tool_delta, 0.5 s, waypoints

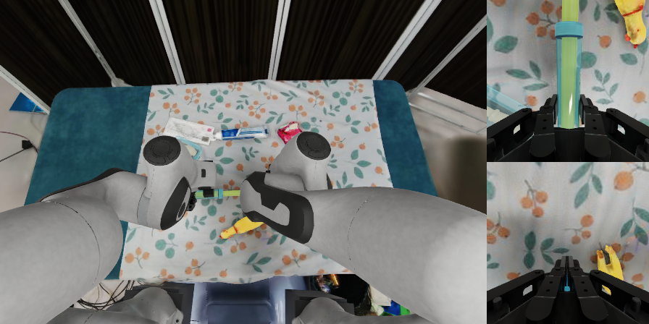R 83 777 216, -17 99 -1, 5 0 -100, 1. L -149 775 204, 0 100 0, 6 0 -100, 26. Camera 869, 1 93 37, 100 -1 0

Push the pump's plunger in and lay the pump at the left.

R475501506500499500499 L501499500500500500475
